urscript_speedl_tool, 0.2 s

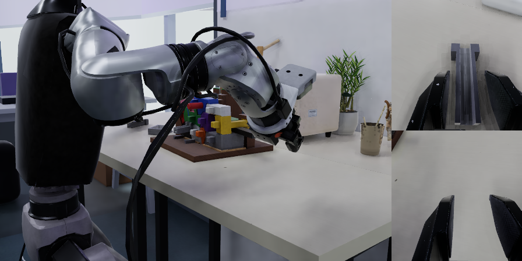R 142 137 620, 42 58 70, 74 22 -63, 34. L -196 211 1308, 44 48 76, 87 -2 -49, 34. Camera 236, 0 19 98, 100 0 0

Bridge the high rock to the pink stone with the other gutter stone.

speedl(in_tool([0.000, 0.000, 0.000, 0.00, 0.00, 0.00]), a=5) # right
rq_move(150) # right
speedl(in_tool([-0.001, -0.005, 0.010, 0.01, 0.00, 0.00]), a=5) # left
rq_move(150) # left
